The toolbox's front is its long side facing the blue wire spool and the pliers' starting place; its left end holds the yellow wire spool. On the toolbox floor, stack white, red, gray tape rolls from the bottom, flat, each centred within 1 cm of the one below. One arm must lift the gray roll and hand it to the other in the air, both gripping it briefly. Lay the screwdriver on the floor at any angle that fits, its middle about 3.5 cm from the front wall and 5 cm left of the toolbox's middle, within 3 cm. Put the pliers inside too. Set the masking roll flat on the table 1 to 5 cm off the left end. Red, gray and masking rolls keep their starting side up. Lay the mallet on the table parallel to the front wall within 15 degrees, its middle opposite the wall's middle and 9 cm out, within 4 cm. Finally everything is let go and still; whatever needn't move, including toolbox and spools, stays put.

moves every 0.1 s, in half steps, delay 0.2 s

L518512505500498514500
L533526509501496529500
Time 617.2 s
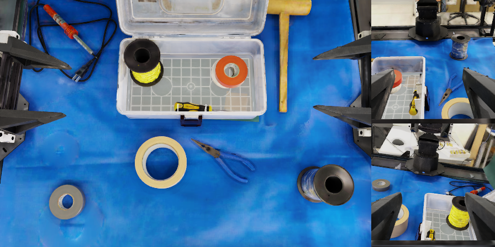C578 R546597285400500502502484599063 L459599284600507497497500400063

L560538516500494549460
L579544523498492560460
L590552527497494568466
L593554528495496569485
L597552527489498568495
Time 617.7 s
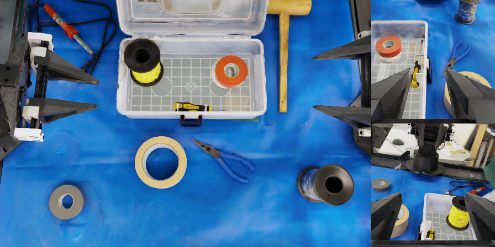C578 R546597285400500502502484599063 L472612286589545500500500400020

L600554528487500568500
L604556530483504563500
L607556530479508561500
L607552530476512553500
L604548530474514547500
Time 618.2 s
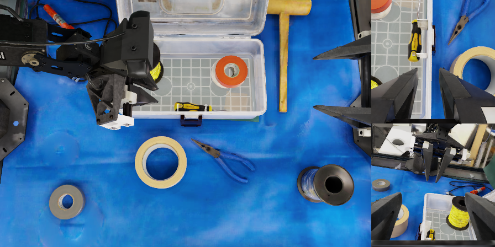C578 R546597285400500502502484599063 L494629291551585491500489401015

L597542527473518538500
L594536527473520531500
L580540524471522525500
L568546521470524523500
L542538515479516515500
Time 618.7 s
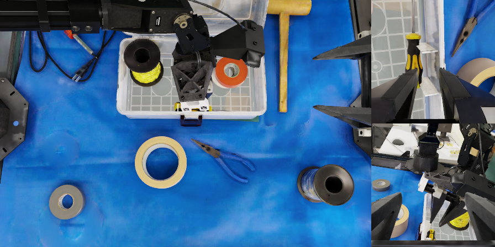C578 R546597285400500502502484599063 L514646295516593467494468406015

L522524511490508507500
L516502509496502498500
L512494506498500497500
L510478508500500493500
L510470508500500493500
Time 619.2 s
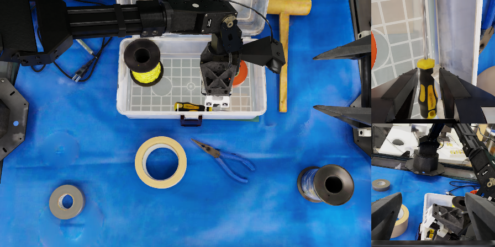C578 R546597285400500502502484599063 L518659296502590457493457410015

L510464508500500490500
L510462508500500490500
L510462508500500490500
L509462506501500492500
L507464507501500492500
L509464506500500493500
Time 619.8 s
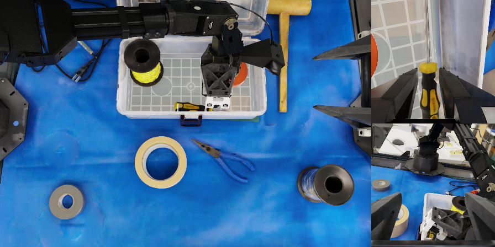C578 R546597285400500502502484599063 L518660296502590457493457410015

L506472505501500494500
L504484502
L502492499
hold
hold
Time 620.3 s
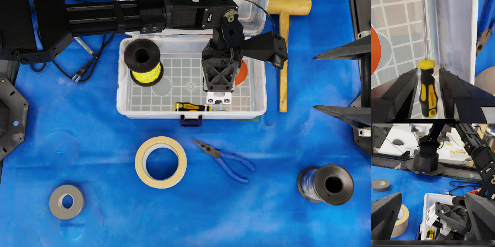C578 R546597285400500502502484599063 L519656297504590457492457410015

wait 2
L505510497
L511520495
L511530492503498500500
L509544489
L505556482
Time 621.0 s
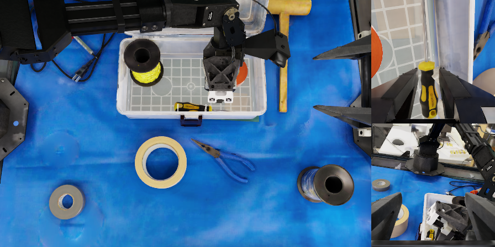C578 R546597285400500502502484599063 L521655298507590458491459409015

L501560480
L496558481500500507500
L493558480500500507500
L490556482499498508500
L488554486499500508500
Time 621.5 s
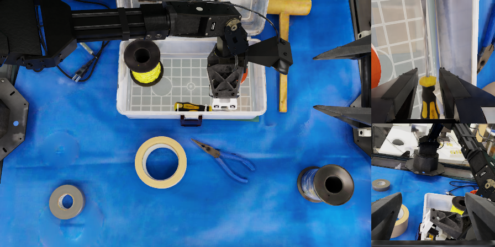C578 R546597285400500502502484599063 L524659295509591460491460409015

L488546489497500510500
L488540489497500510500
L487538492497500510500
L487536492499500508500
L487534492499500508500
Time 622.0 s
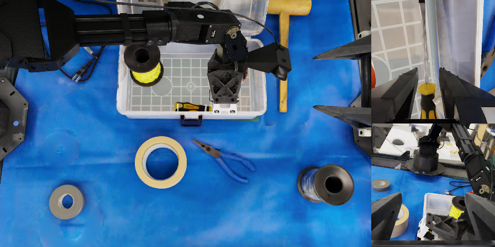C578 R546597285400500502502484599063 L524661294509591460491460409015

L487536492499500508500
L491526494497500507500
L494516495
L498508497
L499504498
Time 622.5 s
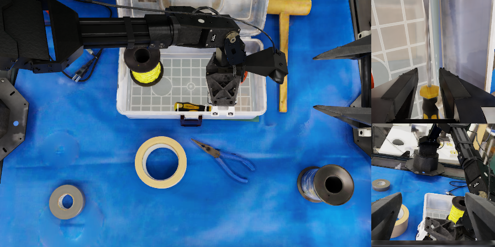C578 R546597285400500502502484599063 L522665294506591459492459409015

hold
hold
hold
L500498500500500500484
L500500500500500500484
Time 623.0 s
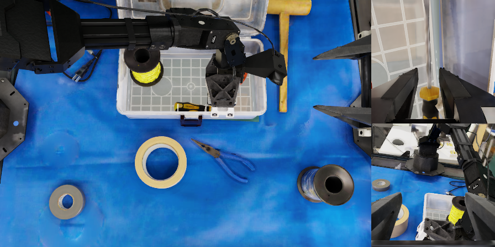C578 R546597285400500502502484599063 L522666293506591459493459409015

L501500502502500499495
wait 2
L499490508
L499482516
L482470527
L470456541499500498496
L447458539
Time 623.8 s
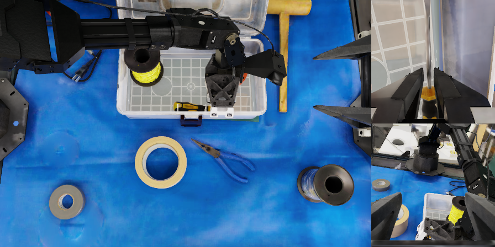C578 R546597285400500502502484599063 L521666294504591458493459409004

L431464531
L428474516500500493496
L430480508498500494496
L440484505
L450488508
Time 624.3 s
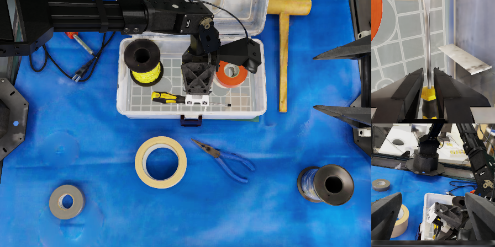C578 R546597285400500502502484599063 L506663298503590457492457410004

L467494506
L481500504
L491502504
L498500504
L501494504
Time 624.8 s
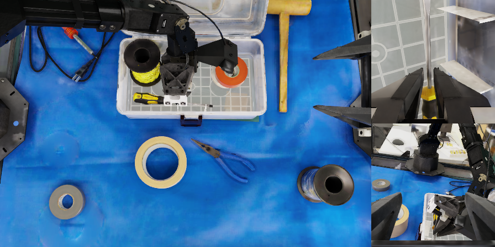C578 R546597285400500502502484599063 L498666298503590457493457410004

L502492503
L501490504
L501492504
L502490506
L502490506
L502490503
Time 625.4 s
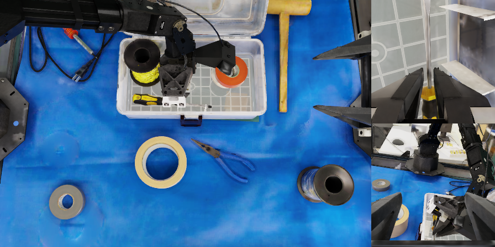C578 R546597285400500502502484599063 L498666298504590457493457410004

L502492503
L502494503
hold
hold
hold
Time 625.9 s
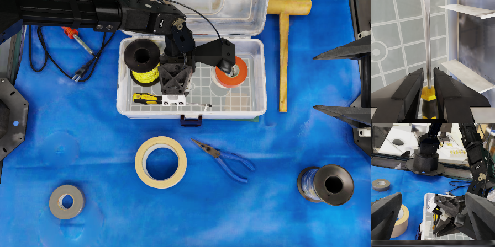C578 R546597285400500502502484599063 L498665299505590457492457410004

hold
hold
L500500500500500500514
L500500500500500500509
L500500500500500500506
hold
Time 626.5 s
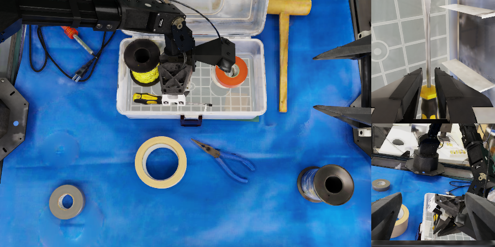C578 R546597285400500502502484599063 L498665299505590457492457410014

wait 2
R497504500499502498500 L499482508
R496508498498502494500 L497464517
R491516494496504491500 L498410526
R488518489494504487500 L501368533
R484520487490506485500 L486356508502512489500
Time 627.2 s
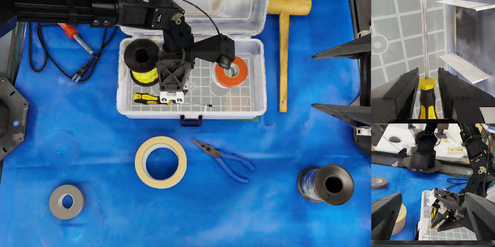C578 R545599286400504505504483598063 L497659301504590456492457410013

R482518488487508485500 L469368480501526480500
R476528487482512478500 L438426436497540471522
R472536485482514474500 L407484402494548467522
R462558480480520461471 L391522383494552467513
R454574476477526450471 L388532378494550467500
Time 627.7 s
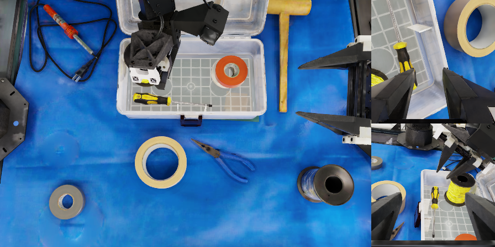C578 R542607285403521512510487599063 L487636295510588454466459415034

R448588471474530442483 L386536379493550469500
R445592467475532440500 L387538381493548469500
R444592466475530440500 L385542380492548471500
R443590464475530440500 L383542382492548471500
R443588464473532441500 L382542380493550473500
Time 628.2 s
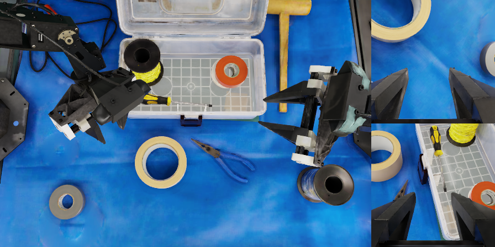C578 R532629280428564527529492595035 L462640269515582445425473440035

R442586470474534442500 L381542383493550473500
R444584473474534442500 L381546386493550473500
R447582473475532444500 L383550389493550473500
R462564480481524462500 L418556425497534485500
R475546488488514479500 L450562460499518496500
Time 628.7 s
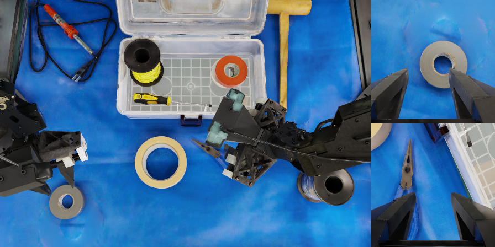C578 R522652274476594526548488587035 L437647243514575435403498477035

R481524494493504497500 L480556489
R483512497 L488552496501498509500
R483494497499498508500 L489538498501498512500
R487488499499498506500 L487528499502500513500
R488482501500500507500 L487522499502500513500
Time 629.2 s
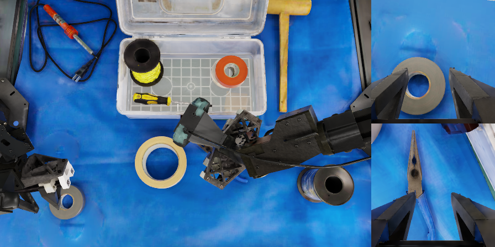C578 R520662272489597522552487584035 L433654238514573433401505484035

R487478499499500508500 L486522500502500513500
R486478500499500508500 L487520499502500510500
R487480499499498508500 L487518499502500510500
R490480500499498508500 L490514500501500509500
R491482501499498506500 L492510499
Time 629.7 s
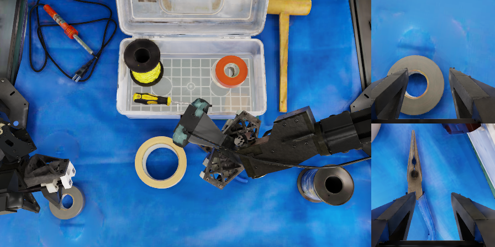C578 R520663272489597522552486584035 L432656238512574434401502484035

R494488502 L494506499
R497492502 L497502500
R499496498
R499498498
hold
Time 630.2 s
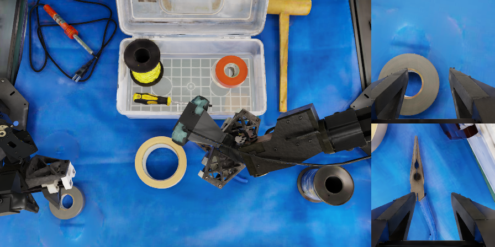C578 R519660273486597522552488584035 L431657238510575434401500484035

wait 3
R495506496 L500510503
R487510492 L499520506
R483518490 L499526506
R485526489500502497500 L502528506
R488530489 L503526505
R490534490 L503526505
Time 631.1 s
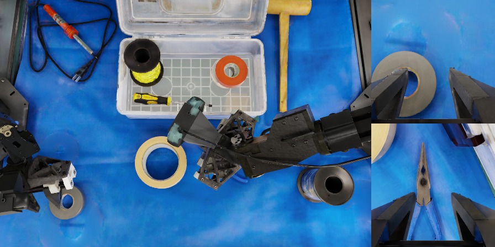C578 R516661272485597522553489584035 L430661238509574434401499485035

R494534492 L503520505
R497532492 L503516505
R501528494 L503508505
R503524493 L502504503
R504520495 L501502504
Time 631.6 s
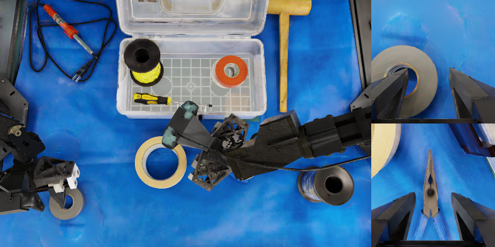C578 R514666271486597522553489584035 L430665239510574434401499484035

R505518494 L502502503
R507514495 L502502503
R507514495 L502500503
R507514495 L502500503
R507514495
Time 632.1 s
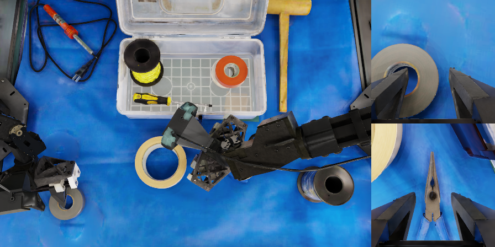C578 R513666271485596522553489584035 L431665239510574434401499484035

R507510495
R507508495
R503504498
R504504499
hold
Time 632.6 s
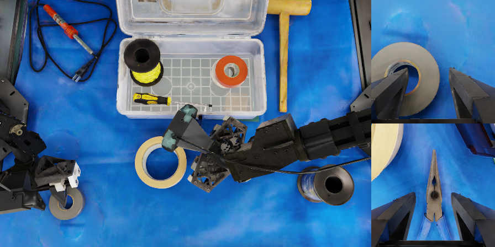C578 R514668271486597522553489584035 L431665239510575434401499484035

hold
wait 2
R500500500500500500466 L500498500499502498464
R500500500500500500466 L502498499499500498464
R500500500500500500480 L500500500500500500477
R500500500500500500484 L499500498500500500477
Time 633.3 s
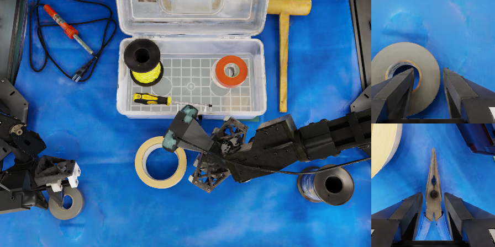C578 R514668271486597522553488584016 L431665239510575434401500484023

R500500500500500500484 L499500498500500500477
R500500500500500500484
R500482500 L499484498
R500464500 L500468500
R500408500 L500446500
R490350497 L503430498
R481330518499510508490 L507432495499504496490
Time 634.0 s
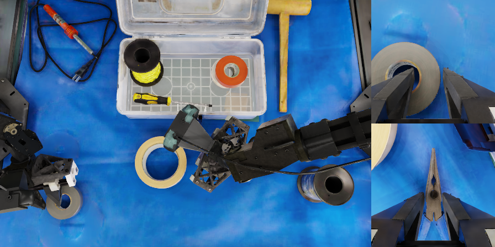C578 R516665271489597523553486584016 L430661240510575434402498483023

R474336543497522510490 L509440496501504494490
R459402592496532508490 L508464497499504496490
R448460639496540508490 L510480498
R443502662497544507490 L510490498
R440522666498544504490 L513490498
